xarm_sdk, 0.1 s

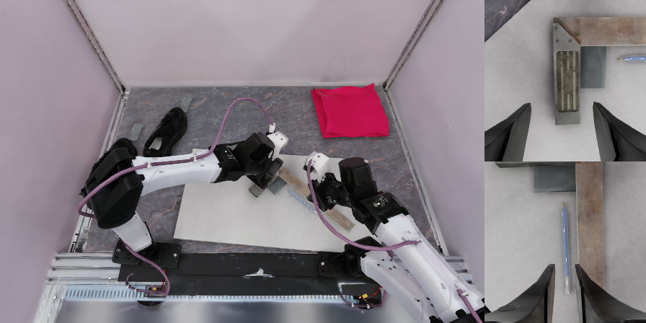R 182 -183 106, 48 55 -69, 75 -66 0, 19. L 252 -32 103, 49 -43 -75, -66 -75 0, 60. Camera -139 -13 851, 49 5 -87, 6 -100 -3
right.set_servo_cartesian([181.7, -182.8, 106.5, 179.8, -46.8, 48.8])
right.set_gripper_position(197)
left.set_servo_cartesian([251.6, -32.4, 102.9, 179.7, -41.0, -40.9])
left.set_gripper_position(627)

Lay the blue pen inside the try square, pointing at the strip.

finish()
